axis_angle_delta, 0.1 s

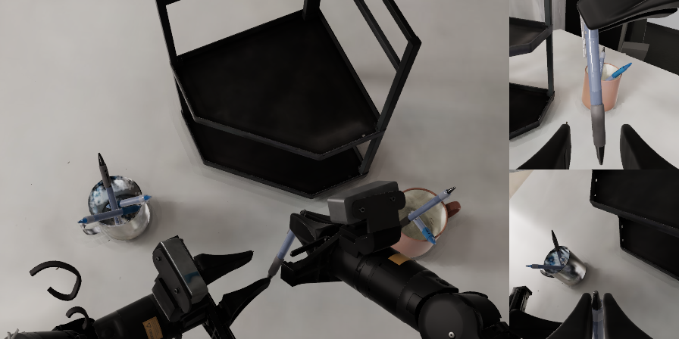R 241 -61 249, 53 67 -52, 52 -74 -43, 10. L 190 -5 184, 57 -78 -25, -79 -61 11, 37. Camera 3 -32 980, 38 5 -92, 12 -99 0

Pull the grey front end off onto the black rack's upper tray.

right position: -0.2 0.2 1.0; rotation: 0.89 -0.02 -0.45 4.3; gripper: 0.0
left position: 0.6 -0.8 0.0; rotation: -0.85 -0.16 0.51 0.6; gripper: 3.6
